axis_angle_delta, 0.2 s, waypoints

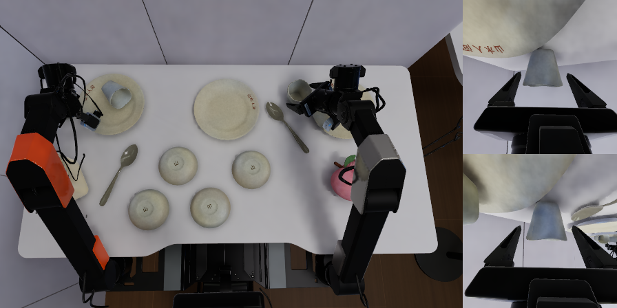R 526 -229 51, 49 42 -76, -66 75 -1, 93. L 469 496 49, 26 59 -77, -92 40 0, 93. Camera 152 -2 850, 23 -2 -97, 1 -100 2

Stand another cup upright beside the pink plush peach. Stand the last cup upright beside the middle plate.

right position: -2.0 -1.5 0.9; rotation: -0.86 -0.44 0.28 2.2; gripper: 9.4
left position: -0.7 -2.3 0.5; rotation: -0.87 -0.29 -0.39 2.2; gripper: 9.4
